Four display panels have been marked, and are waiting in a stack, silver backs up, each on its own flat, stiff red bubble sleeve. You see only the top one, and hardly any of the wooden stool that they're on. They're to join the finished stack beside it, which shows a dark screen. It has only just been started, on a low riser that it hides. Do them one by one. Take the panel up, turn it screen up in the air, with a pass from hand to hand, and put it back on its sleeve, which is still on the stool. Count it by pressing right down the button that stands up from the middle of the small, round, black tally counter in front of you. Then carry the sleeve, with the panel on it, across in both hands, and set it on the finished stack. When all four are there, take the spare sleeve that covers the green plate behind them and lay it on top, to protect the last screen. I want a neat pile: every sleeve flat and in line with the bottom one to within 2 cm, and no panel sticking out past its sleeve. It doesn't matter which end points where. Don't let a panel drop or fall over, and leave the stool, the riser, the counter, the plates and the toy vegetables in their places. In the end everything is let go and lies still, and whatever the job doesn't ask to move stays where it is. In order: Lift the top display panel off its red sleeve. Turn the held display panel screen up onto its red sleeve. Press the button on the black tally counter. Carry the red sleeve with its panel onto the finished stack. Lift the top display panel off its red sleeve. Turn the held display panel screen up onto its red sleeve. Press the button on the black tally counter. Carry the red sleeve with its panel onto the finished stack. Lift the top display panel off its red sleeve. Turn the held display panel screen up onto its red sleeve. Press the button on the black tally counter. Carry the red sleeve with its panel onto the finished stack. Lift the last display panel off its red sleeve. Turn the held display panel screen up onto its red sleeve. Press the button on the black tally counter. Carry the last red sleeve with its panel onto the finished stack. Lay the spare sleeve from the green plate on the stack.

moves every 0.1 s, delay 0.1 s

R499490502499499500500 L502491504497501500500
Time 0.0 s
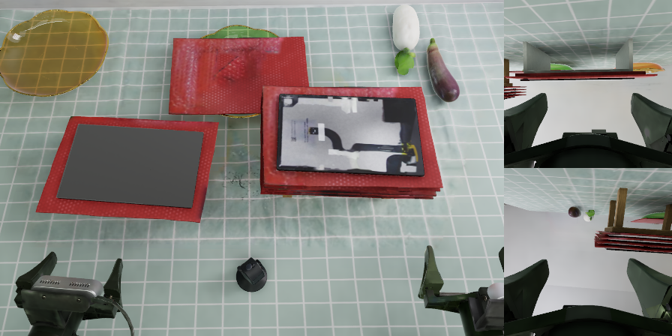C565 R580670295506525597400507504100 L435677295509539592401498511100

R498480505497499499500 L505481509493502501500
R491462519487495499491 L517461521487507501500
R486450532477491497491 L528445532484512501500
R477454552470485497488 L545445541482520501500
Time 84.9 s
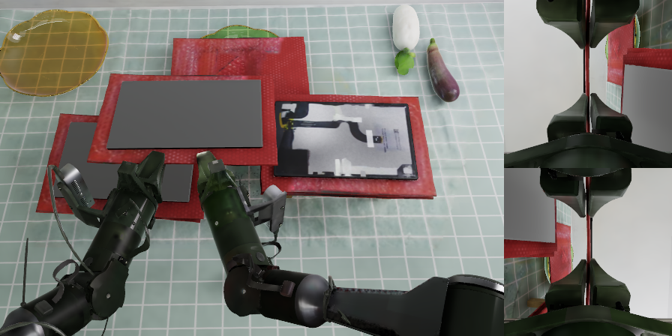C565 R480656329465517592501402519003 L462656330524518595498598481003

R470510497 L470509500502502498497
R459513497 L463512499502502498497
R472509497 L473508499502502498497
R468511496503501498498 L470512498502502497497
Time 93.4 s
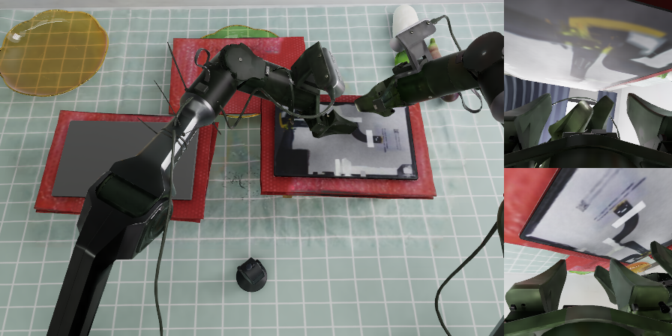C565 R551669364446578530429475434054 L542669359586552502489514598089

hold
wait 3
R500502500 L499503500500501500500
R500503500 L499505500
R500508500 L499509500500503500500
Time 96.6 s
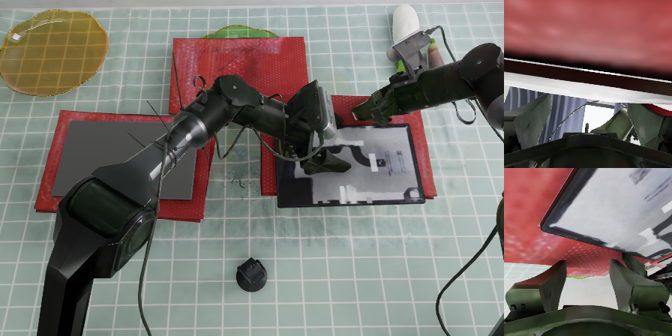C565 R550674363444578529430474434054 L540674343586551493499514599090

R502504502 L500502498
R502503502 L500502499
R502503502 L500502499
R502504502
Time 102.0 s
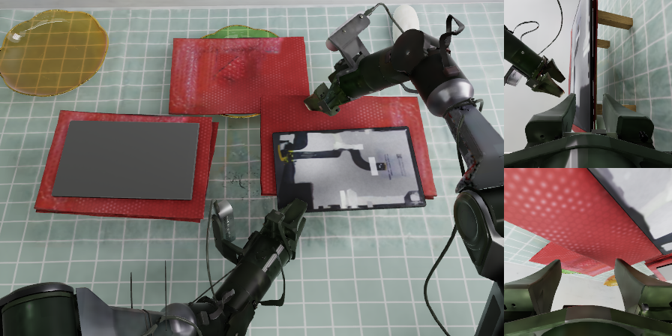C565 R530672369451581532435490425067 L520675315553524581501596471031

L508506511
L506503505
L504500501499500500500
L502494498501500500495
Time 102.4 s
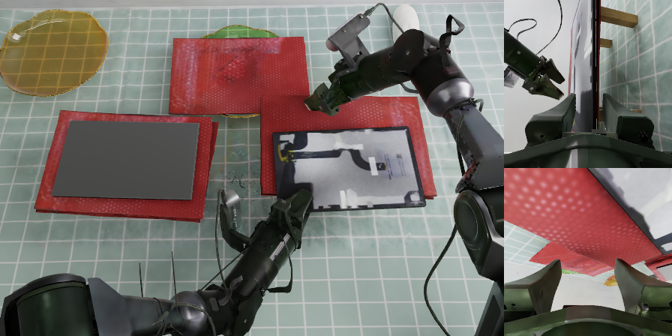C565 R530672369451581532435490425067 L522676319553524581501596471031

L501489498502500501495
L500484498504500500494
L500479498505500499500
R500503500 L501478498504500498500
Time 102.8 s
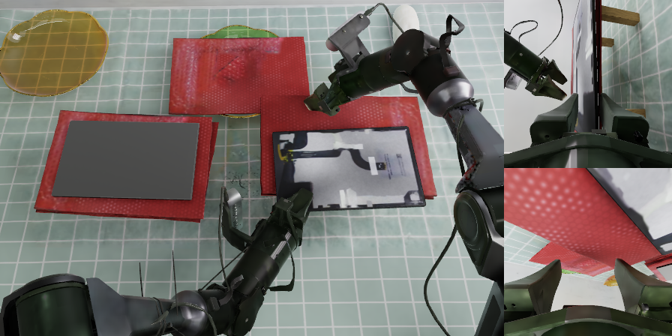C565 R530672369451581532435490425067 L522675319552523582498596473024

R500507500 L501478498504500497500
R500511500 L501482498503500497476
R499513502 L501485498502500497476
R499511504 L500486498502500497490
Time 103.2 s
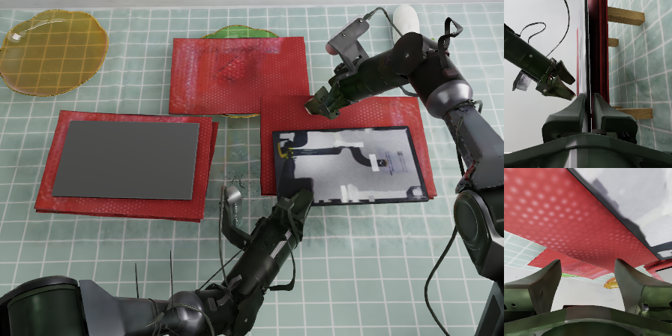C565 R531674368451582530435489425067 L522671320552520583498597477008

R499509505 L500494496499501497494
R499507503 L493490489499504498494
R499506502 L485484482499507498494
R498505498 L472483471499511499495
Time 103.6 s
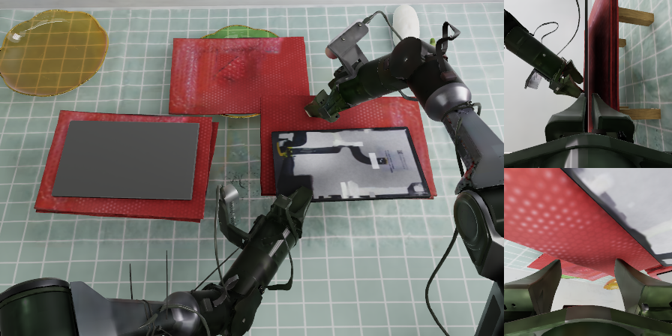C565 R531676368451582531435490425067 L521669319553519582499597478006

R498503494 L463481465499513499495
R498501489 L463483466500512498495
R497501485 L466485472501510497495
R497501483 L478487484501506496495
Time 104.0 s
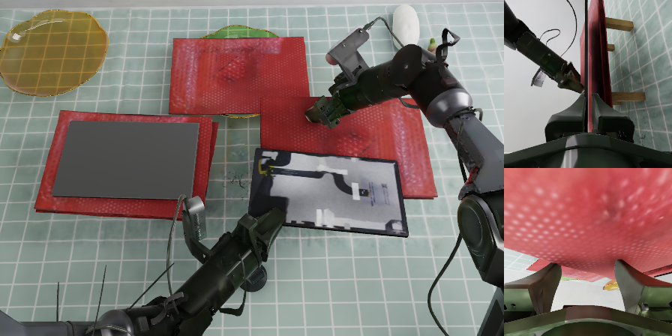C565 R531677365451582531435490425067 L509666308563523574494597475006

R497501482500500501500 L488489492501503496495
R497502483 L496489497502501496495
R497503484 L498490499502500496495
R497504488 L499490500502500496495
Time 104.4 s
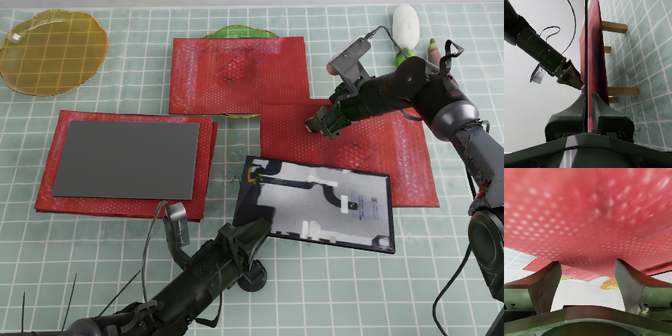C565 R530675360451581532435490425068 L505665305566523571493597475006

R498504492 L499488500502500496495
R501498496 L499488500502500496495
R503492499 L499488500502500496495
R511480499505501500464 L496490502502499497495
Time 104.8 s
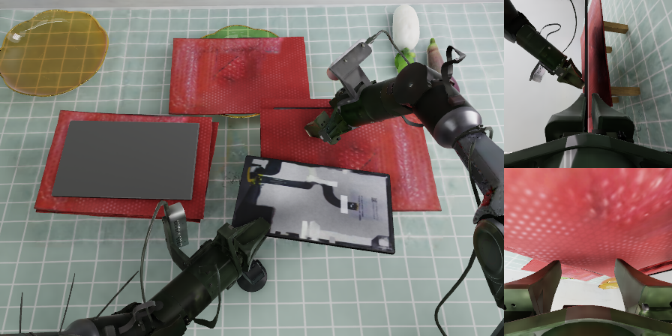C565 R530675358451581532435490425068 L505665304567522571494597475006

R517468499512502499464 L493492503502498499495
R526457495528506495478 L476490510504494503495
R531452491541508491495 L461486516506490507495
R531450484550509486500 L448479527508485511495
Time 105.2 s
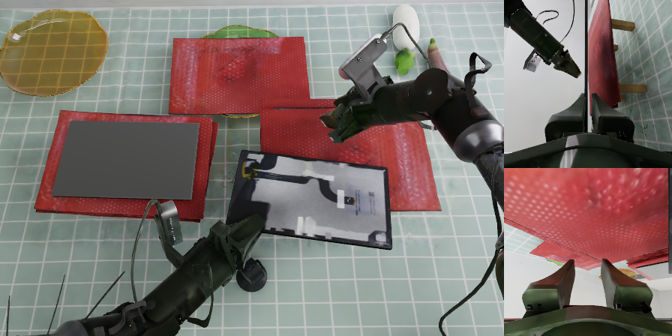C565 R535665354454576546433504426032 L501661306565519573495598479006

R527449479553509483500 L443475534509482513495
R519452472552508478500 L452467541509481515495
R516456468551508475500 L463459545509481515495
R508465466547508469500 L482452548509483513495
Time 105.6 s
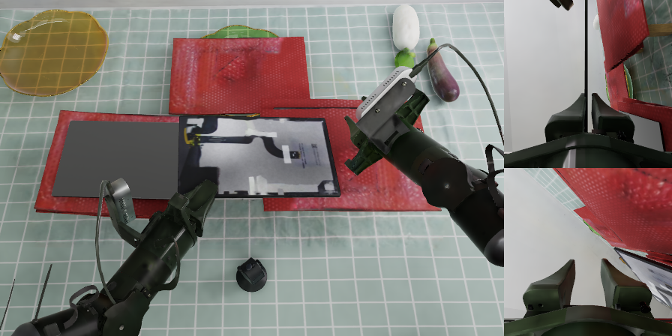C565 R541651344469546584436555446032 L484652318546519587485598487006

R502472466544509466500 L494451548508485512495
R493483473535508467500 L518464539505490509495
R488490479527507470500 L537478531502494507495
R489496488516505480500 L553491521500497504495
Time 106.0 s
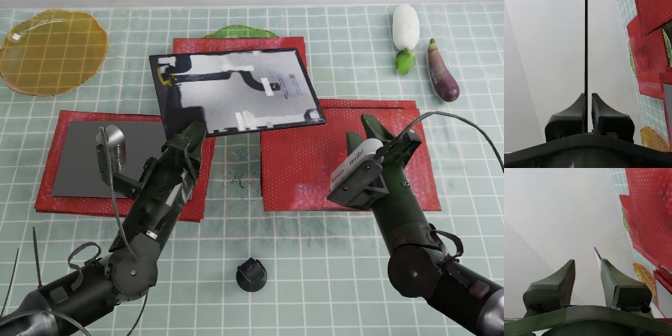C565 R538643333482512598461590482032 L483637333529513595476597494006

R494501495508504488500 L564496513
R499502500503503495500 L564500505
R501502501502502498500 L561502501
R503502502 L544503498
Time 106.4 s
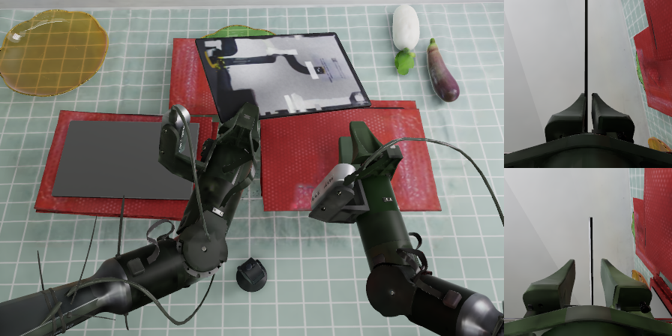C565 R535643331485504599473596492032 L502635337527514595474596493006

R502502502 L529502497
R502502502 L515501498
R501501502 L509500499
L506500500
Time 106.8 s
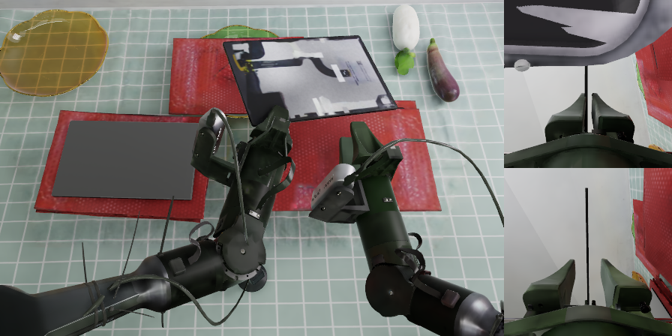C565 R536643331486504599473596492032 L510636336526514595473596493006

L506500499
L507500499
L507500499
L506500499
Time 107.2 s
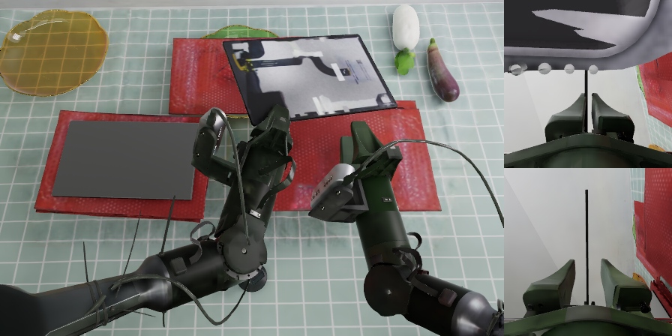C565 R536643331487503599474596493032 L511636336526514595473596493006

L504501499
L503501499
L503501499
L502501499
hold
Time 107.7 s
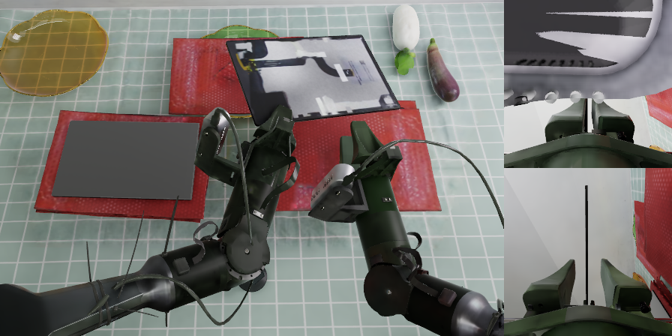C565 R536643331487503599474596493032 L511636336527514595473596493006

hold
hold
hold
hold
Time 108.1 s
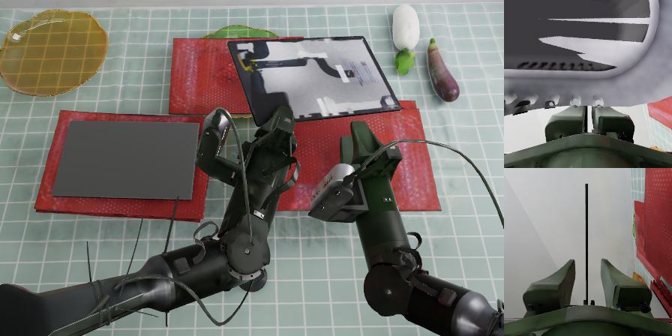C565 R536643331487503599474596493032 L512636336527515595473596493006

hold
R500500503
R500500506
R499500513
R499499519
R497499523
R495499525
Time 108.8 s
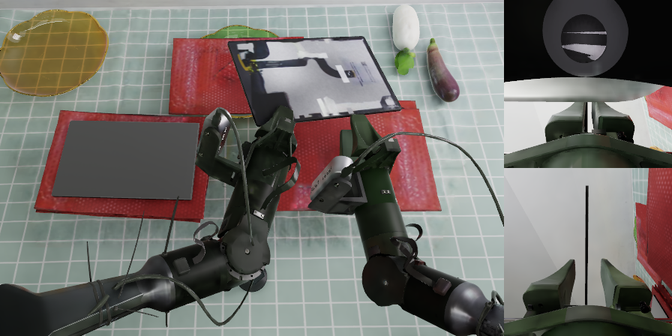C565 R536644335487503599475597494032 L512636336527515595473596493006

R495499521499500501500
R496499517
R497499510499500501469
R498499505499500501469
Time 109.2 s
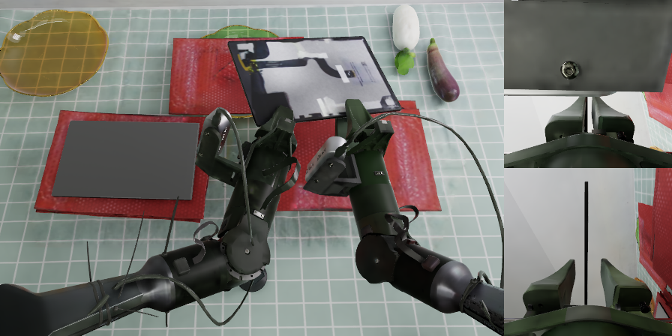C565 R535644341488503599474597494024 L512636336527515595473596493006

R499499503499499501484
R499499502
R499499502
R499499502
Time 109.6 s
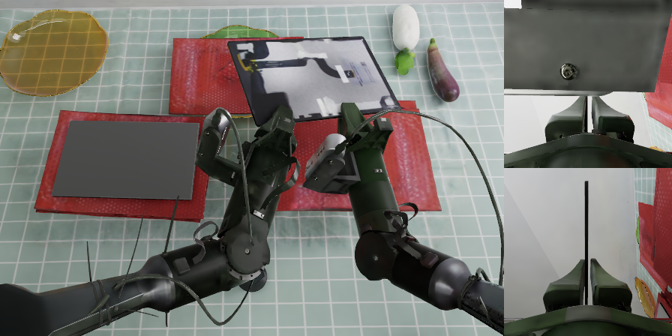C565 R535644342487503599474596494006 L512636336527515595473596493006

hold
hold
hold
hold
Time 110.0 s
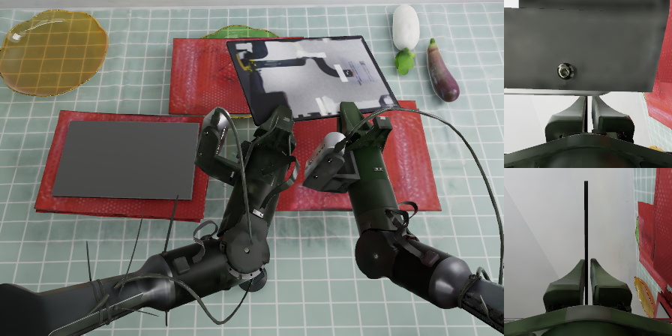C565 R535644342487504599474596493006 L511636336527515595473596493006

R500498500 L502500499500501500526
R501497500501501500496 L502501499500501500526
R501496500 L500501495500500500518
R503492500504502501496 L497502492
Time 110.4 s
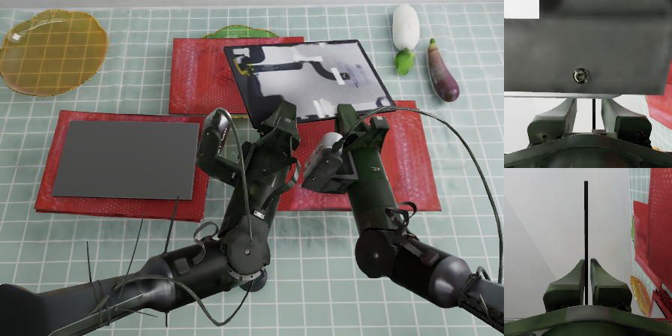C565 R534645342485506599475596490006 L512636336528514595473596494029

R503490500504502502496 L492502481499500500500
R503490500504502502496 L487501472
R503490498502502512496 L477505462501506499500
R502491497501502521496 L469511457502511498500
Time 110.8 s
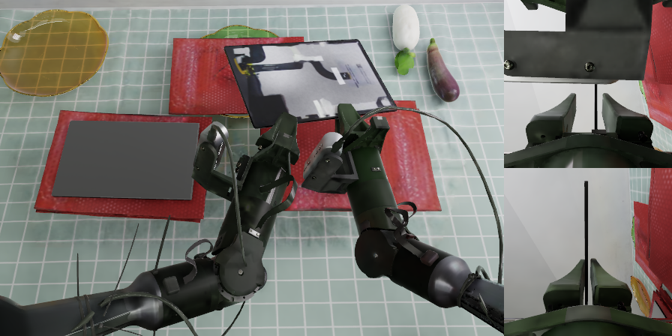C565 R534645343486506599474596491006 L511635328531513594474596495030

R502493495497502538496 L462520451502519495500
R501493493496502549496 L462526447502525493500
R501495491494501557496 L466537445498529493500
R502496490493501560496 L471545446495529494500
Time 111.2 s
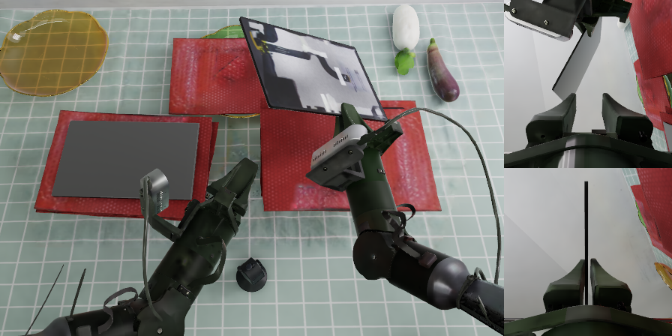C565 R534644342488505599439579489006 L498638312551507586481598504030

R502499489493501561496 L479557452489526499500
R501502489492502560496 L484564457485523503500
R501505489492502560496 L493571465480519510500
R501506488491502560496 L499575471477515515500
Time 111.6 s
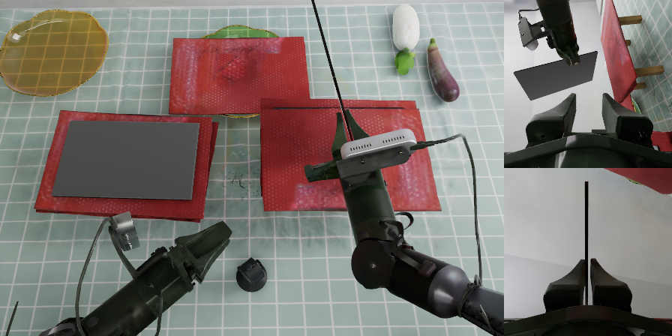C565 R534645339488506599403522487006 L491655296574513566485599498030

R501509488491502559496 L501562481480510515500
R500511487490502559496 L501549489484506513500
R500514487490503558496 L499533496490502509500
R500516486489503558496 L497522499494500506500
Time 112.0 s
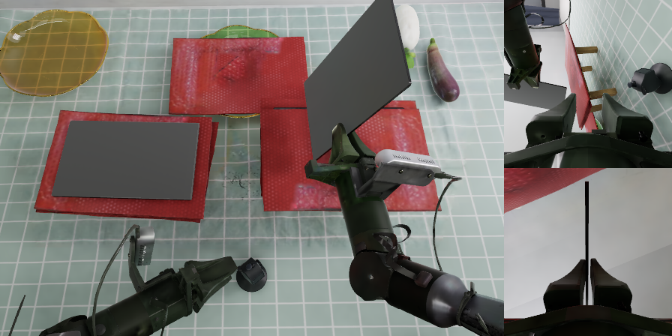C565 R533649336487509599411455493006 L492670289580533551472594484030

R500519485488504557496 L495514502496498504500
R499523485487505556496 L495512503497497503500
R499525485487506553496 L495511503497498503500
R499527486488507550496 L495511502498498503500
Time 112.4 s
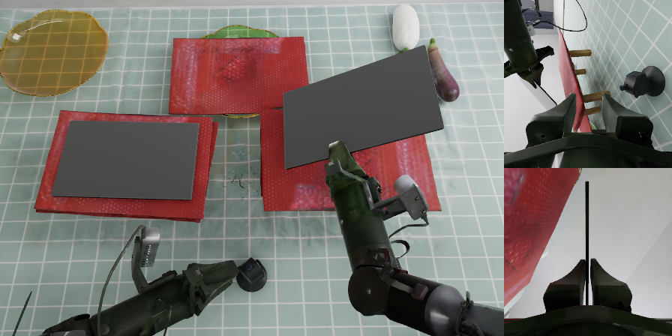C565 R533654331486514598458410507006 L493672288579535549470594482030

R500522489491505536496 L495509502498498502500
R500516492494504524496 L497507501
R501508496497502510496 L499503501
R501504497
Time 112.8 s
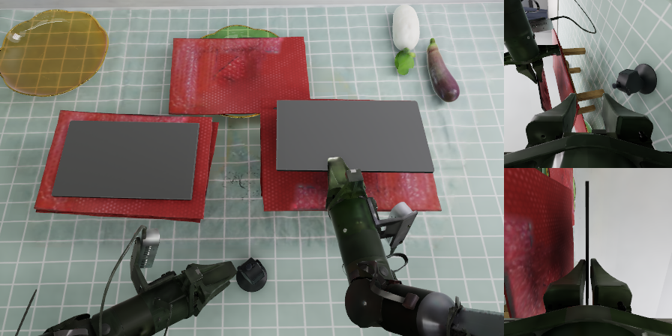C565 R533661328486519597500402519006 L492674289578538550468592480030

R502502498
R501502498501499497496
R501502498501499497496
R501502498501499497496
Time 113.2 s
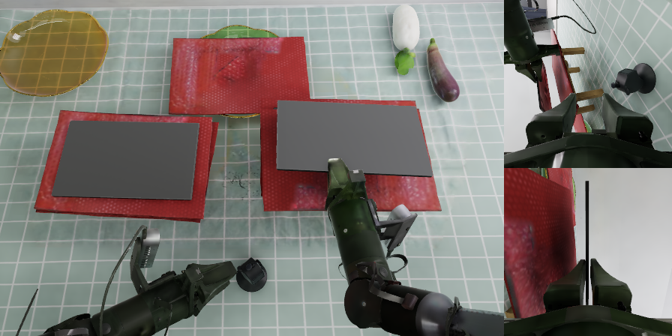C565 R533661328487519597503402520006 L492675289578538550467592480030

R500501499501499497496
hold
hold
hold
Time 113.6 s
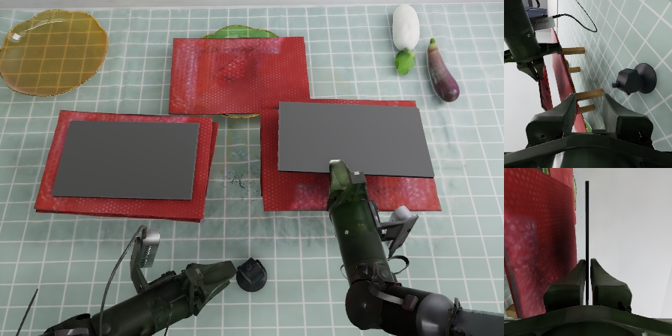C565 R533662328487519597502402520006 L492674289578538550468592480030

hold
hold
hold
hold
